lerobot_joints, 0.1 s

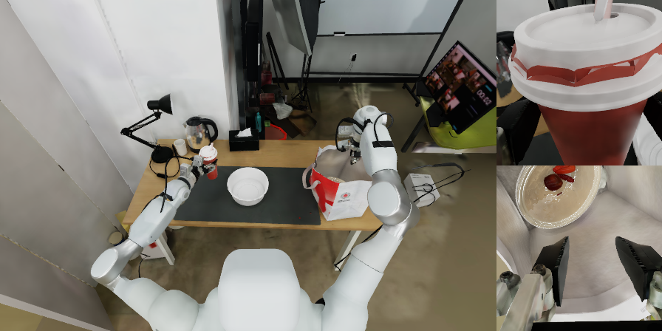R joints 72 61 -122 43 43 -5 -81, 648 -458 337, 23 -17 -96, 96 -15 25, 38. L joints -3 -33 30 -91 -78 22 -8, 743 224 264, 89 -37 -26, -38 -92 -1, 74. Camera -113 9 1161, 67 1 -75, 0 -100 -2
{"right_j1.pos": 72.0, "right_j2.pos": 61.1, "right_j3.pos": -122.5, "right_j4.pos": 43.1, "right_j5.pos": 43.0, "right_j6.pos": -5.5, "right_j7.pos": -80.9, "right_grip.pos": 39, "left_j1.pos": -3.2, "left_j2.pos": -32.7, "left_j3.pos": 30.1, "left_j4.pos": -90.9, "left_j5.pos": -78.1, "left_j6.pos": 21.6, "left_j7.pos": -8.3, "left_grip.pos": 75}

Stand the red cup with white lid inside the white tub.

{"right_j1.pos": 72.0, "right_j2.pos": 61.1, "right_j3.pos": -122.5, "right_j4.pos": 43.1, "right_j5.pos": 43.0, "right_j6.pos": -5.5, "right_j7.pos": -80.9, "right_grip.pos": 39, "left_j1.pos": -3.2, "left_j2.pos": -38.2, "left_j3.pos": 30.5, "left_j4.pos": -95.5, "left_j5.pos": -79.0, "left_j6.pos": 23.2, "left_j7.pos": -17.4, "left_grip.pos": 56}
